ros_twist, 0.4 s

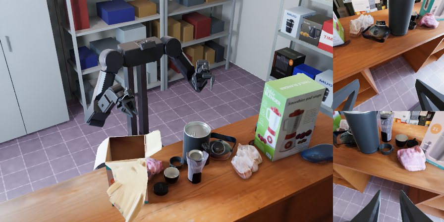R 517 -247 181, 85 22 -47, 25 -97 0, 29. L 481 225 183, 77 -44 -47, -49 -87 0, 84. Base. Camera 1916 -843 1235, -72 41 -56, 49 87 0

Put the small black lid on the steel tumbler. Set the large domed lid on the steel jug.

right_twist: {linear: {x: 0.000, y: 0.000, z: 0.000}, angular: {x: 0.00, y: 0.00, z: 0.00}}
right_gripper: {position: 0.029}
left_twist: {linear: {x: 0.000, y: 0.000, z: 0.000}, angular: {x: 0.00, y: 0.00, z: 0.00}}
left_gripper: {position: 0.084}
cmd_vel: {linear: {x: 0.050, y: 0.004}, angular: {z: 0.000}}
